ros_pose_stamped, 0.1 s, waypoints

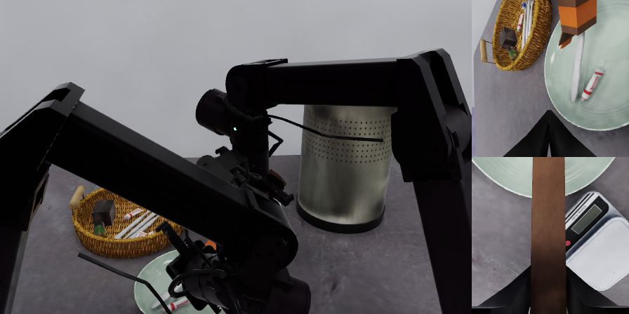R 318 -50 149, 25 -7 -96, 79 59 16, 24. L 170 63 128, 75 39 -54, -26 -58 -77, 0. Camera -327 3 545, 91 -3 -42, -3 -100 0
right_pose: {position: {x: 0.3181, y: -0.0502, z: 0.1490}, orientation: {x: 0.452, y: 0.882, z: 0.026, w: 0.130}}
right_gripper: {position: 0.0237}
left_pose: {position: {x: 0.1695, y: 0.0630, z: 0.1275}, orientation: {x: -0.826, y: 0.296, z: -0.327, w: 0.351}}
left_gripper: {position: 0.0000}

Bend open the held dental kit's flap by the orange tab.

right_pose: {position: {x: 0.3306, y: -0.0734, z: 0.1535}, orientation: {x: 0.448, y: 0.884, z: 0.027, w: 0.130}}
right_gripper: {position: 0.0186}
left_pose: {position: {x: 0.1712, y: 0.0626, z: 0.1275}, orientation: {x: -0.827, y: 0.304, z: -0.324, w: 0.343}}
left_gripper: {position: 0.0260}
